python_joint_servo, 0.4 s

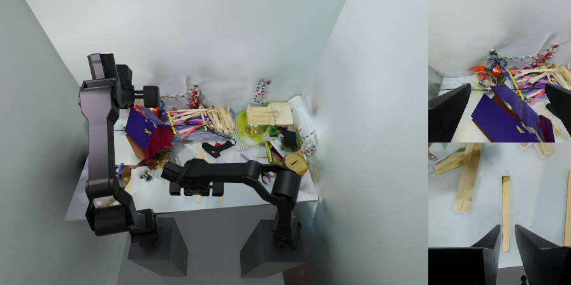R joints 69 106 69 -48 14 68, 164 74 36, 25 -1 -97, 0 -100 0, 16. L joints 11 76 92 -58 9 7, 351 270 339, 75 -2 -66, -1 -100 2, 86. Camera -178 23 863, 56 -1 -83, 1 -100 2
right.servo_j([1.197, 1.842, 1.198, -0.833, 0.241, 1.185])
right.gripper.move(0.016)
left.servo_j([0.191, 1.325, 1.609, -1.014, 0.166, 0.116])
left.gripper.move(0.086)

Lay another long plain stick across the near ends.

right.servo_j([1.070, 1.883, 1.322, -0.866, 0.199, 0.972])
right.gripper.move(0.017)
